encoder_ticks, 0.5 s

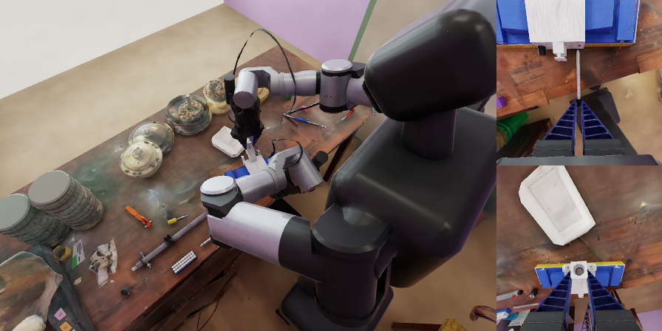R joints -83 -17 62 -37 -76 82 -31, 463 -57 90, 0 1 -100, -38 -92 -1, 28. L joints -70 29 -88 -114 43 80 2, 249 -5 40, 24 -10 -97, -36 -93 0, 11. Camera 49 386 910, 37 -39 -85, -72 -69 0
1101,1859,2759,1626,1186,2976,1698,28,1253,2374,1041,746,2541,2954,2067,11

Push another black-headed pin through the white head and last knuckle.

1102,1858,2760,1620,1189,2976,1703,0,1253,2374,1041,746,2541,2954,2067,0
